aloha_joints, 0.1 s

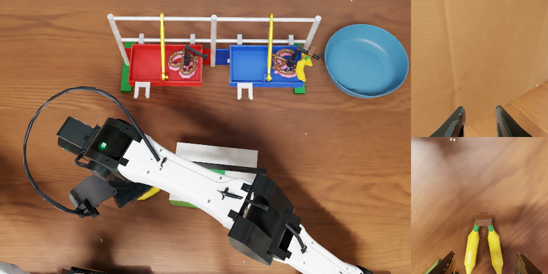R joints 65 140 134 -79 -8 -63, 199 205 98, -10 15 -98, 81 59 1, 44. L joints 79 53 31 18 24 0, 126 572 303, 55 83 -4, 83 -55 0, 24. Camera 28 32 901, 33 1 -94, 1 -100 -1
[1.386, 0.919, 0.541, 0.320, 0.415, -0.008, 0.26, 1.142, 2.447, 2.343, -1.371, -0.146, -1.096, 0.49]

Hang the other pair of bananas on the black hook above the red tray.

[1.386, 0.919, 0.541, 0.320, 0.416, -0.008, 0.27, 1.143, 2.481, 2.354, -1.371, -0.147, -1.120, 0.49]
